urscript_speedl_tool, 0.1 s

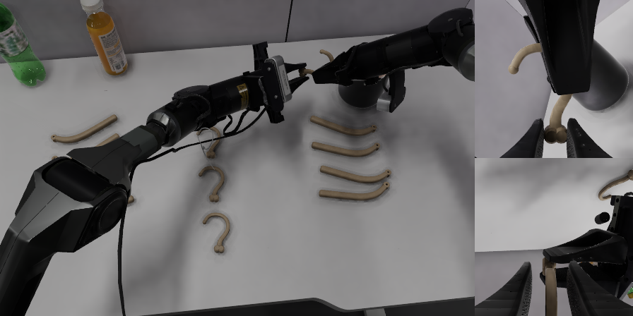R 158 582 499, -72 65 25, -59 -37 -72, 26. L 115 597 514, 84 20 51, 24 71 -67, 17. Camera 714, 0 87 49, 100 0 0

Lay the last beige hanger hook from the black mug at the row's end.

speedl(in_tool([0.000, 0.000, -0.022, 0.00, 0.00, 0.00]), a=5) # right
rq_move(188) # right
speedl(in_tool([0.000, 0.000, 0.000, 0.00, 0.00, 0.00]), a=5) # left
rq_move(255) # left
